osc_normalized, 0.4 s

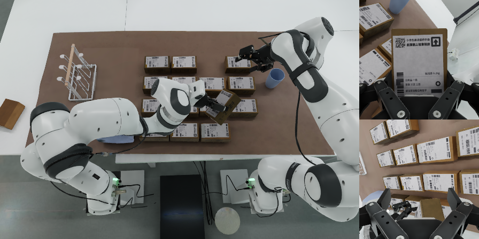R 440 -259 306, 17 55 -82, -20 -80 -57, 88. L 296 -175 204, 2 -82 -57, -68 -43 60, 85. Camera -140 10 1135, 37 1 -93, -1 -100 -1

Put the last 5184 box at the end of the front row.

[0.131, -0.265, 0.044, -0.421, 0.120, -0.002, -1.00, -0.163, -0.290, -0.086, 0.274, -0.253, -0.248, -0.02]
